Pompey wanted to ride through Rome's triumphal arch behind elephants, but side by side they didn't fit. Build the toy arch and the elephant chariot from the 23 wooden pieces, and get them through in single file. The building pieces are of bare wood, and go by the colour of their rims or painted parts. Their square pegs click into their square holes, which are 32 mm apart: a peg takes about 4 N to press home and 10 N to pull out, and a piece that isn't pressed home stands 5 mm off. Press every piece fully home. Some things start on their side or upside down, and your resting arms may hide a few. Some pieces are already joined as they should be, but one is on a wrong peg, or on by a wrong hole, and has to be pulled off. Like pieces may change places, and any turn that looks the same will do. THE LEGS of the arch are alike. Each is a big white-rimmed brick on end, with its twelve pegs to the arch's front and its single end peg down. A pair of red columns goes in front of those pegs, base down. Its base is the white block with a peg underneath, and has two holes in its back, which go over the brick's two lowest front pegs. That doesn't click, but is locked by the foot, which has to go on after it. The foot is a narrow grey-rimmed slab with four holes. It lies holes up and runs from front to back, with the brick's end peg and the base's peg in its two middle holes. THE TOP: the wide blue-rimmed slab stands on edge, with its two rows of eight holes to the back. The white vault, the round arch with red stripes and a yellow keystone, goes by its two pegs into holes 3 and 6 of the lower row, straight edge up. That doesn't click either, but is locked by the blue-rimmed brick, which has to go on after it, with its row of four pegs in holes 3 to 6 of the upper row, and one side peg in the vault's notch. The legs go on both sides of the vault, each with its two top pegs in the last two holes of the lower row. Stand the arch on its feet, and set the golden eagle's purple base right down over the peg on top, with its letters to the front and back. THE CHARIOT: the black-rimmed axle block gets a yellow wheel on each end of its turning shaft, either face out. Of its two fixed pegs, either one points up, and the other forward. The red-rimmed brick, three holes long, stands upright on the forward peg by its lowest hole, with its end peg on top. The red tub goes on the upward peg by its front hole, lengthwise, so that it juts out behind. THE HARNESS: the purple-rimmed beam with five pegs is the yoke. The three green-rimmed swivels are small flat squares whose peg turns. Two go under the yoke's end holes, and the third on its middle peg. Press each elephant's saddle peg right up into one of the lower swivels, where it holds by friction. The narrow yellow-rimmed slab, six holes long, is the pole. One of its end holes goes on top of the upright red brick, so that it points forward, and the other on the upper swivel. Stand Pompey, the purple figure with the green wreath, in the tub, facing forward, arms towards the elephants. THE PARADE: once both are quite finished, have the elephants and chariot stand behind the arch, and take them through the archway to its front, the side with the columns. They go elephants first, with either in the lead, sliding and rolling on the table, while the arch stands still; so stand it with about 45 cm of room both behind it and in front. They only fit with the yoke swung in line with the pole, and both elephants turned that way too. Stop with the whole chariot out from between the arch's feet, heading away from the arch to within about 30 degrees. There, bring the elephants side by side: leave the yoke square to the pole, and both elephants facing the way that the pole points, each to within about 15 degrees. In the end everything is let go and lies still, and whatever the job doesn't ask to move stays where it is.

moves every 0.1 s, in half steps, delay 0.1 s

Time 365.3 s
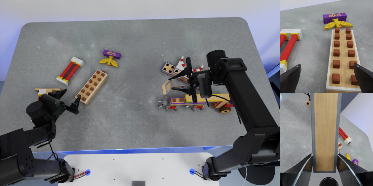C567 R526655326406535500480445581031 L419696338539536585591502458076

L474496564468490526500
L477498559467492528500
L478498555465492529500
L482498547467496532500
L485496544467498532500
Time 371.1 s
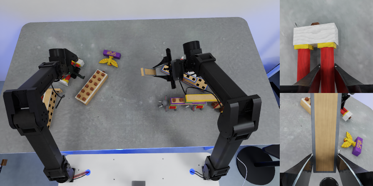C567 R511675351411545507486460590031 L413707376503585553585526454018

R472524547498516498490 L527464489500502500490
R464528552496516499490 L543472479
R456538562496520501490 L555468473500502498490
R468528544496516501490 L541476478
R466524546497516503490 L536480475
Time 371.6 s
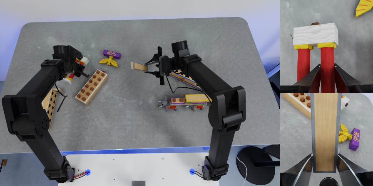C567 R502683361413547513495464593031 L422699374505584553584526452018

R458524552497520505490 L541482470500500500490
R449534559497522505490 L552476466
R463526541497516503490 L542480476
R463520541496518507490 L534484473502502500490
R453522547496522511490 L536486465
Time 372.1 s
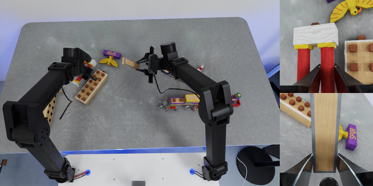C567 R493689369413544521507469595031 L432696367506584553583525451018

R446526550496524511490 L542482464
R456520536498518510490 L538482473
R467510532497516512490 L525494479502500498490
R473508531499516512490 L516502481
R474510527500514510490 L514504484
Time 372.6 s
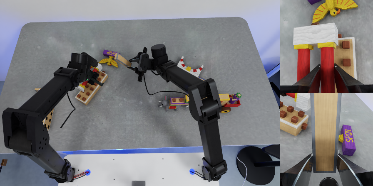C567 R483695375412539529520475595031 L441695360507585553583525449018

R475508521500512508490 L513498488
R480504518500510508490 L512496492
R486502519501510506490 L508496493504500501490
R488504518501510506490 L508496493
R490504518501510504490 L508496493
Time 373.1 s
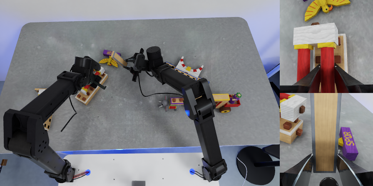C567 R477697377412535532526479594031 L443697357507585553582525449018

R488504518503510505490 L508496493
R490502516503508505490 L505496495
R493500513503506505490 L500492498
R498498510503506503490 L500490502
R500498510504504501490 L498490502
